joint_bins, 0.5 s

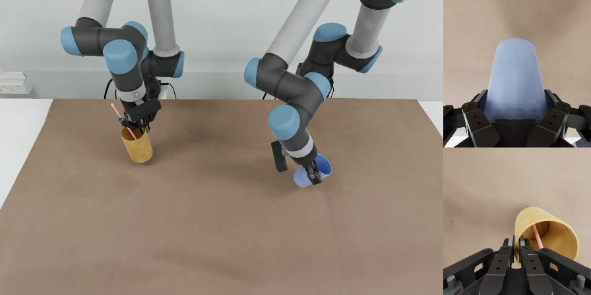R joints -181 -94 105 -101 -90 -38, 461 -284 153, 0 0 -100, 60 -80 0, 6. L joints -216 -62 90 -97 -67 45, 585 265 108, -4 52 -85, -100 -8 0, 72. Camera 1052 -37 870, -58 1 -81, 0 100 1

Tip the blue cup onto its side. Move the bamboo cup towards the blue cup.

172 159 98 127 128 101 0 128 128 128 128 128 128 97
